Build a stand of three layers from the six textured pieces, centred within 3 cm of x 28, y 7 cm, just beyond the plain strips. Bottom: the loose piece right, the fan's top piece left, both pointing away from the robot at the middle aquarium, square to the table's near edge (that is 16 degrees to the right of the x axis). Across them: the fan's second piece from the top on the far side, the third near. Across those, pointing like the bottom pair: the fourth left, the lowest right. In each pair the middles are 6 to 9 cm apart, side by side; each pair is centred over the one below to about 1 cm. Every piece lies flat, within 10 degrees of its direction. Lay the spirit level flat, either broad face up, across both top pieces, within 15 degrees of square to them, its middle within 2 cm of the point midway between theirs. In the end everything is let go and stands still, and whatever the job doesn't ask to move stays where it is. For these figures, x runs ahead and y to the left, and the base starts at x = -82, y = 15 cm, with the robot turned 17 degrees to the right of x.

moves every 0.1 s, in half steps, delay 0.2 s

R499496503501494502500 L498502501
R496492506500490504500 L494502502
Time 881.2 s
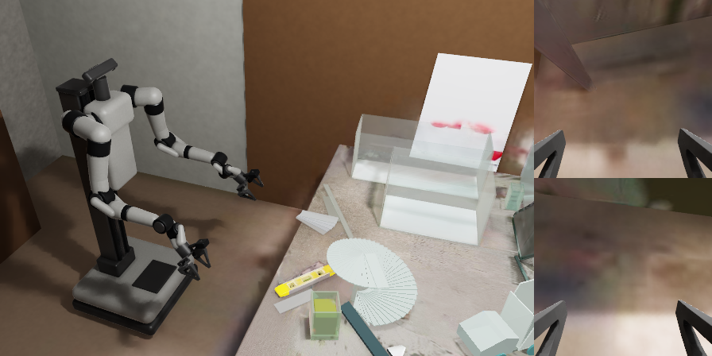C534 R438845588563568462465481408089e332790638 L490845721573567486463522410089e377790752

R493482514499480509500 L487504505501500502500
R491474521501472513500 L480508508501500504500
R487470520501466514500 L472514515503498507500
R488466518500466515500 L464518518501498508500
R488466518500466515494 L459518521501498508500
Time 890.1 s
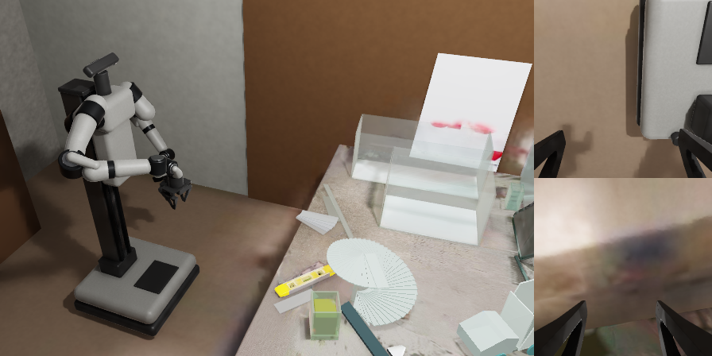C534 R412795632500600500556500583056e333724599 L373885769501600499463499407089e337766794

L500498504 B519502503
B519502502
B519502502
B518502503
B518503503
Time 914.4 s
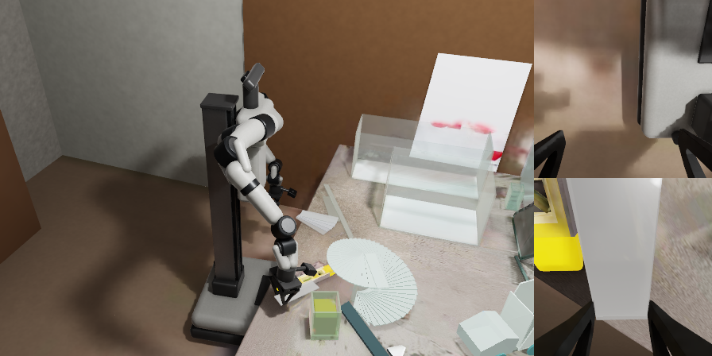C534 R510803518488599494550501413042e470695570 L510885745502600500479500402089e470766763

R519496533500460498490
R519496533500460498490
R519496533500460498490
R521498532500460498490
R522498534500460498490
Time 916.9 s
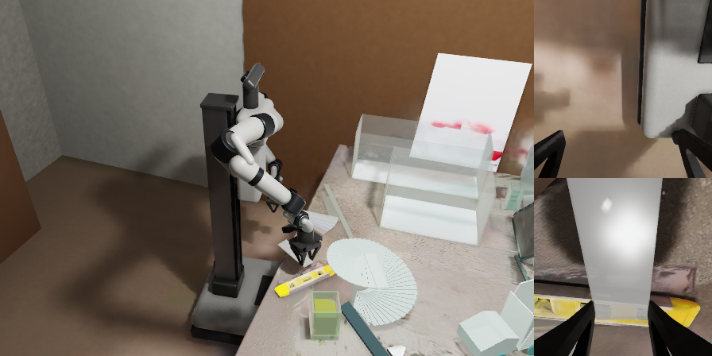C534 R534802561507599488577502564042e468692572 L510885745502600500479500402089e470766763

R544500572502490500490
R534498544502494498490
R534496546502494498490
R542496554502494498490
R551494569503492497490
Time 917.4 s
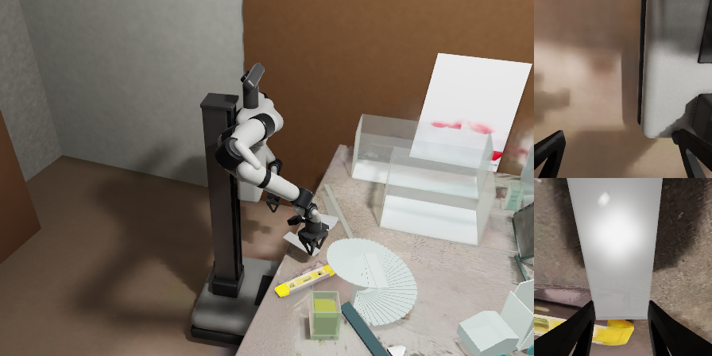C534 R541803573507599490571502571042e472698569 L510885745502600500479500402089e470766763

R537496549503492497490
R534496544502494498490
R541496550500494500490
R554494570502490498490
R538494553503494497490
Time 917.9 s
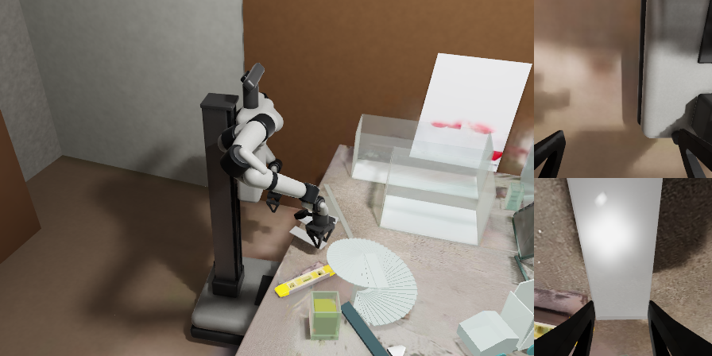C534 R550803585508599490567502574042e476704568 L510885745502600500479500402089e470766763

R535496548503494497490
R543496550502494500490
R553494566502492498490
R536496545502494498490
R538496543502494498490
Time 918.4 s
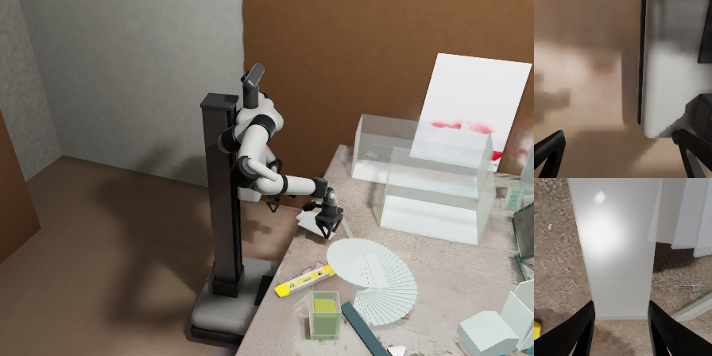C534 R560803599509599491562501578042e484713567 L510885745502600499479500402089e470766763

R545496546500494500490
R555494564502492498490
R539494547503494497490
R539494541502494498490
R546496541500494498490
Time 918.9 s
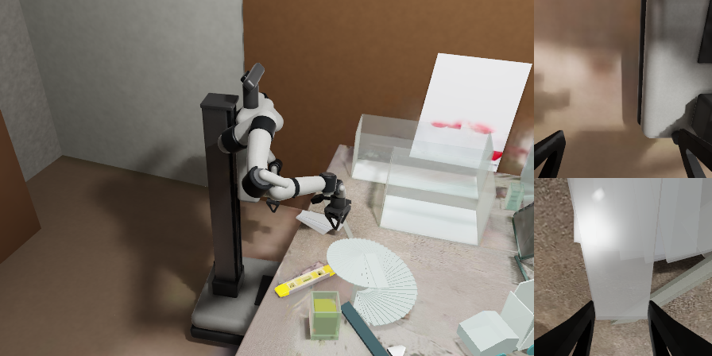C534 R569803612509599494557500582042e493723569 L510885745502600500479500402089e470766763

R556494562502490498490
R537494547502492498490
R538492543500492498490
R544494546500492498490
R554494564502490498490
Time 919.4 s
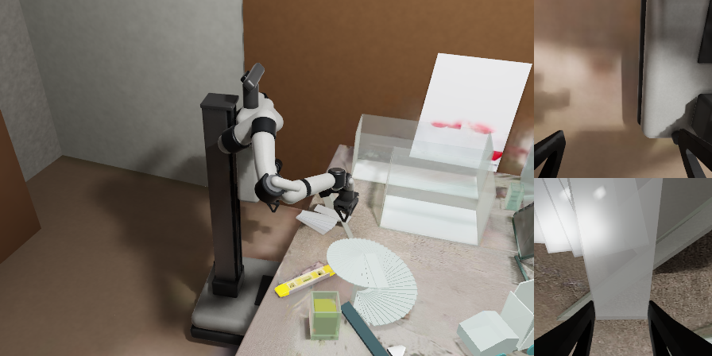C534 R577803620509599494554500584042e502731573 L510885745502600500479500402089e470766763

R537492547502492498490
R538492543502492498490e543496528
R544494546500492498490e550492534
R552492565502490498490
R534490556504490497490
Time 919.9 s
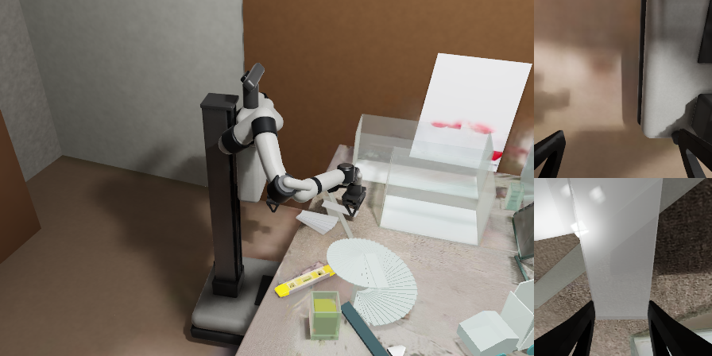C534 R587804630509599493551502586042e512735579 L510885745502600500479500402089e470766763

R531494551502492498490
R540498547498492500490e546490543
R549498559500490500490e557488556
R535488552502490498490
R532494553504492497490
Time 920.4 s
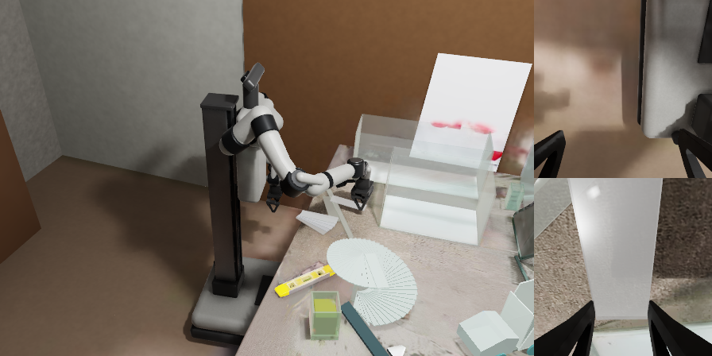C534 R598804642510599492545503589042e524736590 L510885745502600500479500402089e470766763

R533504550502492500490
R537506547502492500490e535492550
R530500547504492497490e532488544
R518496529502494498490
R508508519
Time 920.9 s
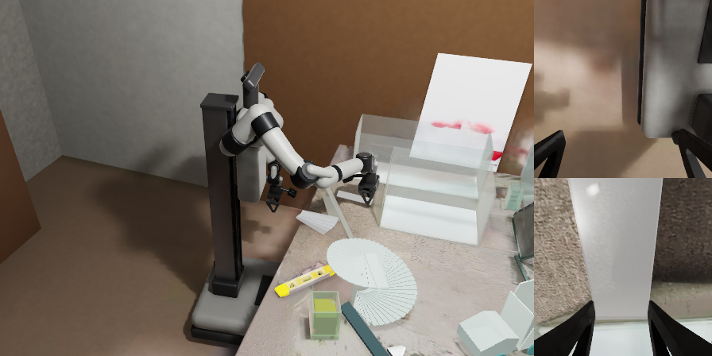C534 R606805653511599494541501591042e532736600 L510885745502600500479500402089e470766763

R504520511502496500490
R502522510
R501518514502494500490
R501516512
R501512512
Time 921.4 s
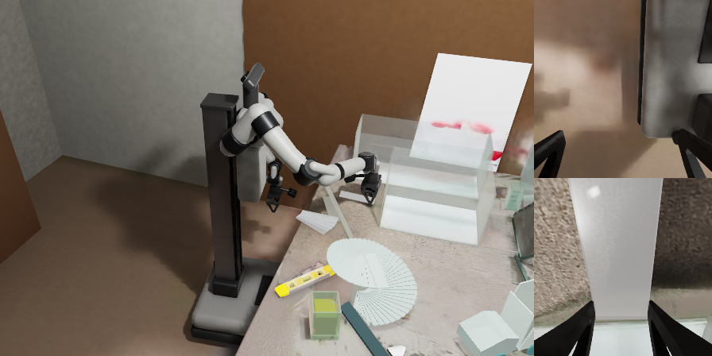C534 R608807654512599494539501592042e534736604 L510885745502600500479500402089e470766763

R498514511
R497516507
R495516507e503498505
R495512507502498502514
R497504507502498502514
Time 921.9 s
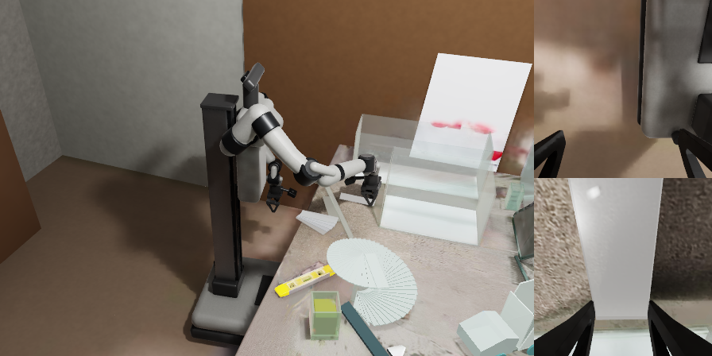C534 R609810655512599494538501592042e535737605 L510885745502600500479500402089e470766763

R504494507502498500513
R502494508504498499505
R502496508
R500496508
R500496508
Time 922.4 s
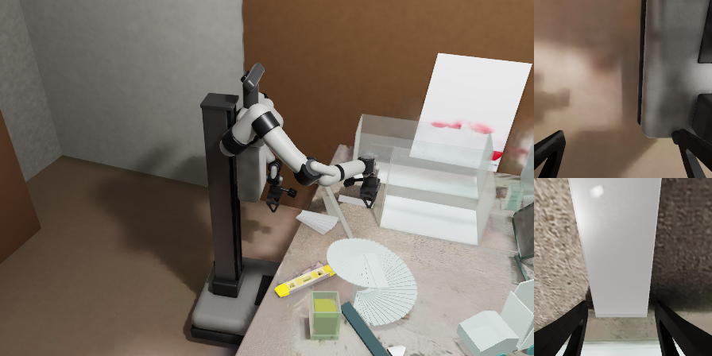C534 R608812655511599494537502593055e535737605 L510885745502600500479500402089e470766763

R501496506
R501498506
R502496508
R500496508
R501496506
R501496506
R501496506
R501496506
R501496506
R502496508
R499496506
R499498504
R499498504
R499498506
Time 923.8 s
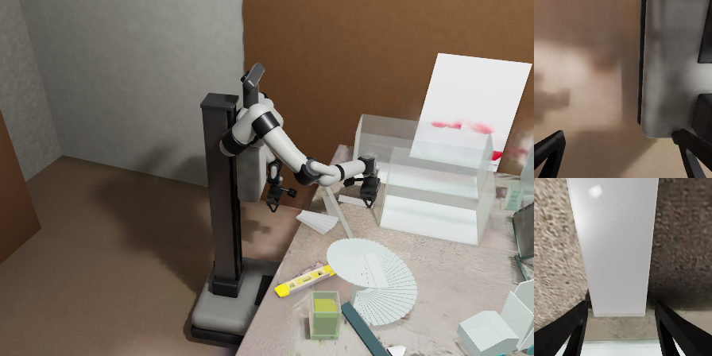C534 R608812655512599494537501593055e534736604 L510885745502600500479500402089e470766763

R499498506
R499498504
R501498504
R499498504
R499498506
R499498504
R499498504
R501498504
R499498506
R499498506
R499498504
R499482504
R499466504
R478448490
R453442471500498502500
R438468456499498504500
R434496450497498507500
R431508455500498508500
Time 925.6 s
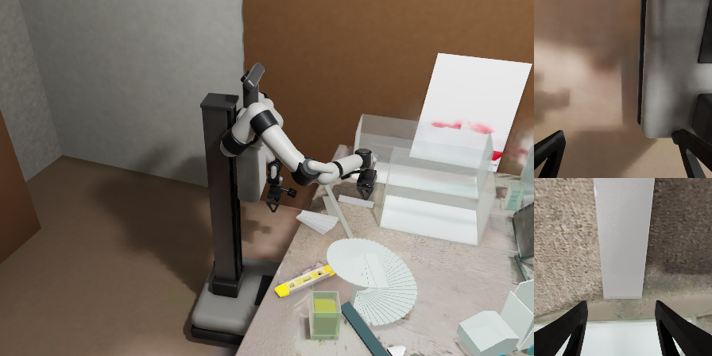C534 R602801655512599497534498594055e531732598 L510885745502600500480500402089e470766763

R458506474
R458502474501500504500e475476470
R443500473503498504500e466470464
R431500465503496505500
R465498471
